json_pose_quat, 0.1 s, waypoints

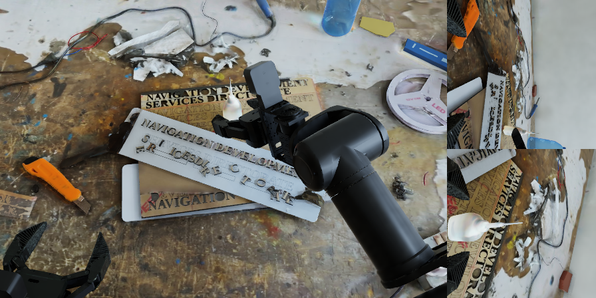R 662 -20 55, 65 44 -62, 55 -83 -1, 71. L 376 233 110, 96 -12 -27, -13 -99 -1, 95. Camera 112 -33 824, 51 3 -86, 6 -100 0
{"right": {"position": [0.662, -0.020, 0.055], "rotation": [0.130, -0.862, -0.256, -0.417], "gripper": 0.071}, "left": {"position": [0.376, 0.233, 0.110], "rotation": [0.036, 0.795, -0.053, 0.603], "gripper": 0.095}}

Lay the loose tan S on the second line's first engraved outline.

{"right": {"position": [0.623, -0.049, 0.092], "rotation": [0.129, -0.862, -0.255, -0.419]}}
